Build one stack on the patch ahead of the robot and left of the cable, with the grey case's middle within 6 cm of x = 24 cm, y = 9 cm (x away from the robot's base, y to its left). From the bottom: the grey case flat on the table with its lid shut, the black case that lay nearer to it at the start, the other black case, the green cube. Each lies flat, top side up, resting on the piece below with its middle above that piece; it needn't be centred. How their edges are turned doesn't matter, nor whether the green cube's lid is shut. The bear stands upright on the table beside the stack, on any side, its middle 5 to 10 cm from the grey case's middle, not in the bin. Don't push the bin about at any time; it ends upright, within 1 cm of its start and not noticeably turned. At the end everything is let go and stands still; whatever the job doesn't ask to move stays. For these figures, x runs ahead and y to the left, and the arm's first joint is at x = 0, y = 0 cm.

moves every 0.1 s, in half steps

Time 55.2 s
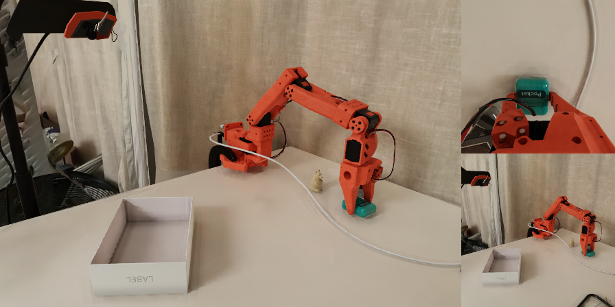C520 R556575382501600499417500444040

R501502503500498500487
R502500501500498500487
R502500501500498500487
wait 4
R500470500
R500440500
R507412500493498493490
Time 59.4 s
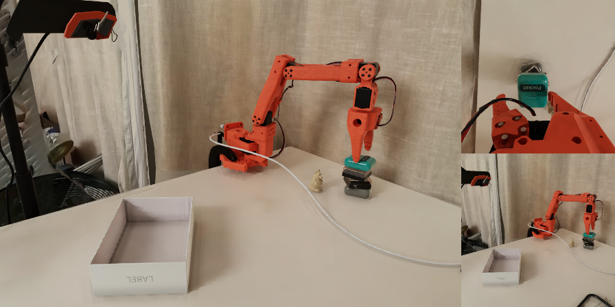C520 R561555399503600498435501424052

R475458513494502491500
R466476519
R465490520501500503500
R480496513
R483498508
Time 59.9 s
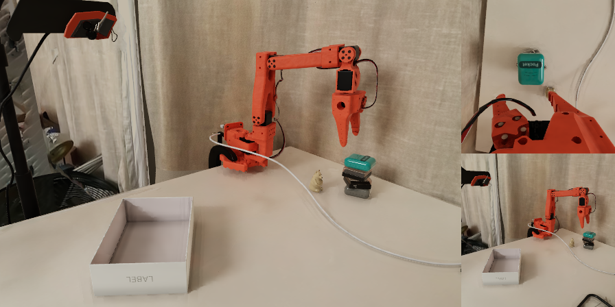C520 R555550403506600497435501424052

R479500510
R486500507
R487500506
R486498507498502499500
R487498506
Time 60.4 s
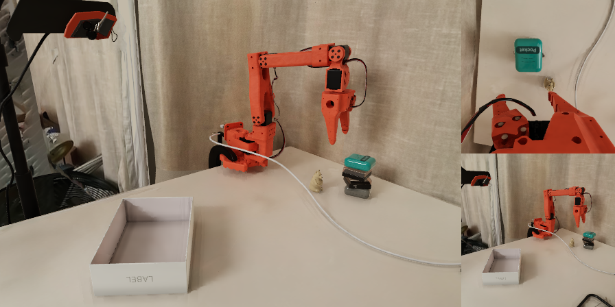C520 R551550405504600497435501424052

R490500505
R488500507
R487498506
R492500502
R496500500
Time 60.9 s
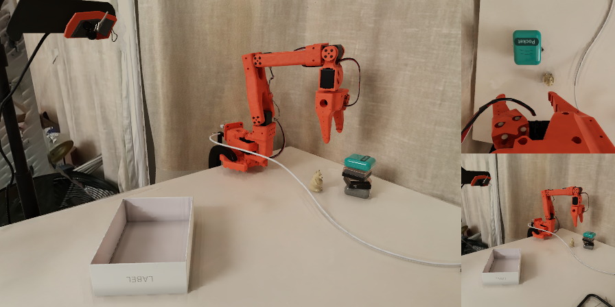C520 R549550407505600497435501424052

hold
hold
hold
hold
hold
hold
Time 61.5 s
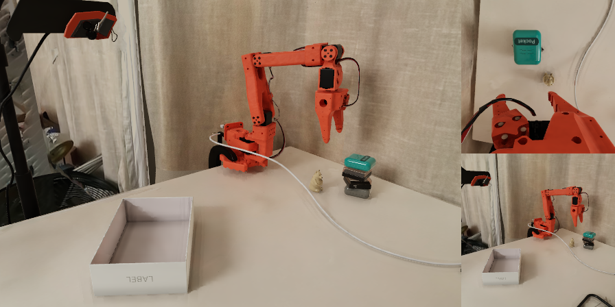C520 R549550407505600497435501424052

hold
hold
hold
hold
hold
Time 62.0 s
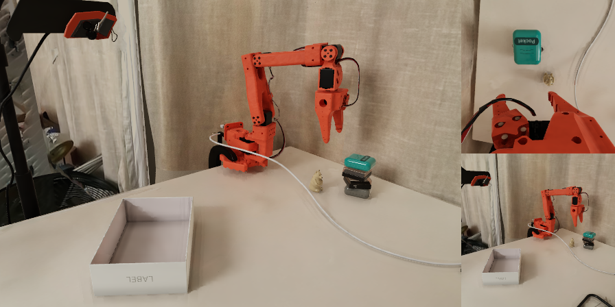C520 R549550407505600497435501424052

hold
hold
hold
hold
hold
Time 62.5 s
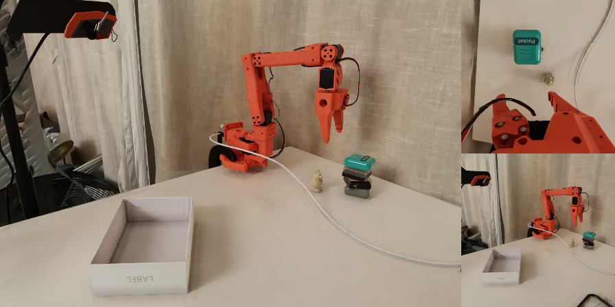C520 R549550407505600497435501424052

done
